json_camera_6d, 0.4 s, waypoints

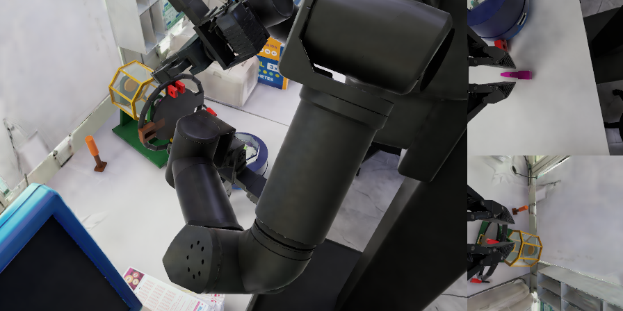R -158 -185 864, -68 15 72, 45 -69 57, 36. L -41 125 964, -8 59 80, -62 61 -50, 27. Camera 847, 0 -64 -77
{"right": {"position": [-0.158, -0.185, 0.864], "rotation": [-0.576, -0.712, -0.402, 0.450, -0.687, 0.570], "gripper": 0.036}, "left": {"position": [-0.041, 0.125, 0.964], "rotation": [0.785, 0.532, -0.318, -0.615, 0.606, -0.504], "gripper": 0.027}}

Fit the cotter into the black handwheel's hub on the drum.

{"right": {"position": [-0.158, -0.185, 0.864], "rotation": [-0.575, -0.712, -0.403, 0.450, -0.686, 0.571], "gripper": 0.035}, "left": {"position": [-0.042, 0.129, 0.972], "rotation": [0.785, 0.532, -0.319, -0.615, 0.606, -0.504], "gripper": 0.001}}
